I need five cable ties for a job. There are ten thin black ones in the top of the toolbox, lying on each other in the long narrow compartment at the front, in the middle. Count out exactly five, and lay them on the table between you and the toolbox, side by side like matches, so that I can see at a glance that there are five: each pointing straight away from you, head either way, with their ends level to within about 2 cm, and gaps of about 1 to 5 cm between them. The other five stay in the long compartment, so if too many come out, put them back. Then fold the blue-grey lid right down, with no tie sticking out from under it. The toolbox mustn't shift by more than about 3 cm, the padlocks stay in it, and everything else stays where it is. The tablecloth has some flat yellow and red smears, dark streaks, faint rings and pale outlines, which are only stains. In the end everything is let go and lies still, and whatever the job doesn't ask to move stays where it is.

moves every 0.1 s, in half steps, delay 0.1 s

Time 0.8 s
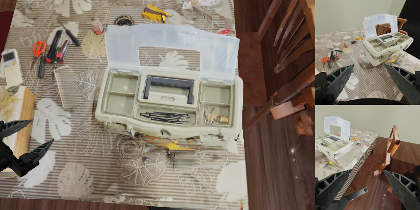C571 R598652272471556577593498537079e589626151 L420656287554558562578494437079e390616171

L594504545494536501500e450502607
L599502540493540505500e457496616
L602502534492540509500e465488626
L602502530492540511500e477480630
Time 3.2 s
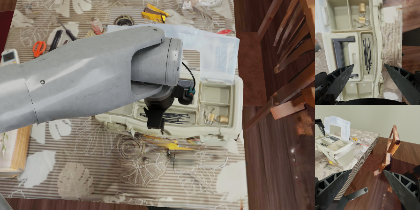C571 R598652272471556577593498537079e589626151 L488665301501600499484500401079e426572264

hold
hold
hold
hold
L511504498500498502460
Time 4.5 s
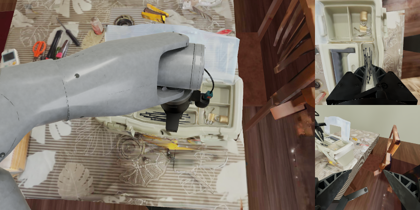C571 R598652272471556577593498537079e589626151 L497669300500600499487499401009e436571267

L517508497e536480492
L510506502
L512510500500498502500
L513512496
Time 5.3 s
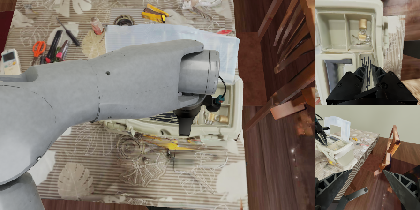C571 R598652272471556577593498537079e589626151 L503674298500600497490497401009e447568266

L508506499
L509508497e521492496
L509506497498498500500e524490492
L502504502
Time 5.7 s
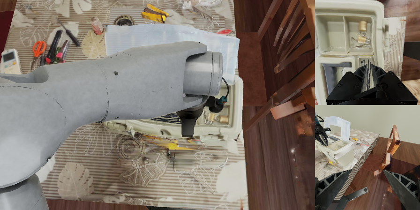C571 R598652272471556577593498537079e589626151 L505675297500600496491496401009e449568266

L504504503
L506504501
L506506499e517494495
L506506499e519492493
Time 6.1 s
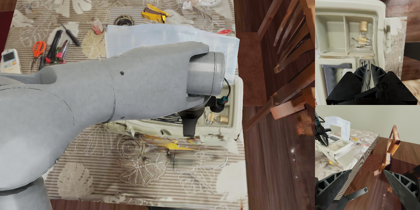C571 R598652272471556577593498537079e589626151 L505676297500600496491496400009e451568266

L502502502
L502504502
L502506502
L500508500
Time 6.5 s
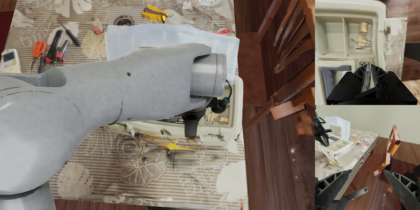C571 R598652272471556577593498537079e589626151 L506677297500600497491497400009e454567265

L500508500e513496496
L500506500e513494494
hold
hold
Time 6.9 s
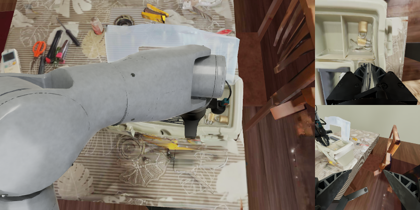C571 R598652272471556577593498537079e589626151 L506678297500600496491496400009e456567265

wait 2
L500502500
L498506500
L498508500
L498508498
L498508498
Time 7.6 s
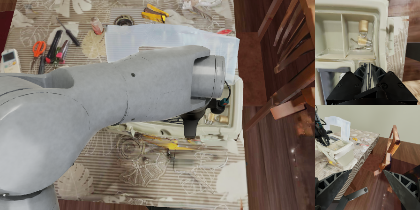C571 R598652272471556577593498537079e589626151 L506679298500600497491497400009e456567265

L500510498
L500508498
L500508498
L500508498
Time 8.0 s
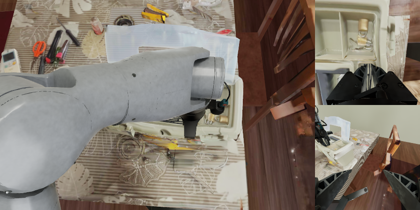C571 R598652272471556577593498537079e589626151 L506680298500600497491497400009e456568266

L498506498
L498504498
L498504498
L498504498
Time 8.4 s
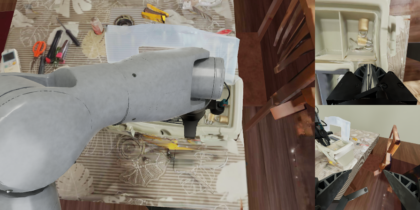C571 R598652272471556577593498537079e589626151 L506680298500600497491497400008e456568266

L498504498
L498504498
L498504498
L498504498
L498504498498498500495
L498504498498498500495
L499504496
L499504496
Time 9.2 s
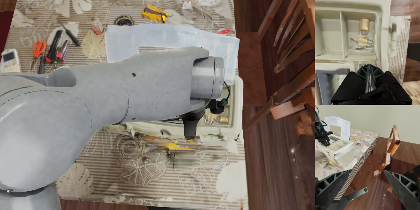C571 R598652272471556577593498537079e589626151 L506680298500600497492497400002e456568266

L499504496
L499504496
L499498496
L499490496
L498480498
L500474502
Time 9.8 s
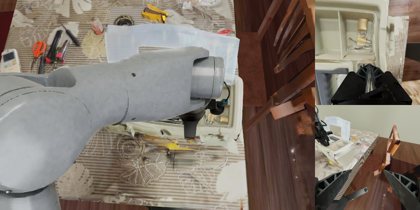C571 R598652272471556577593498537079e589626151 L506679297500600496492495400002e456567265

L502466502
L502460502
L501452504504500499500
L501448504508500499500
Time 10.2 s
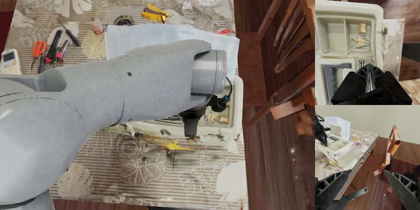C571 R598652272471556577593498537079e589626151 L506673297500600496492496400002e455564263

L500466502e502476478
L502488500e506488489
hold
hold
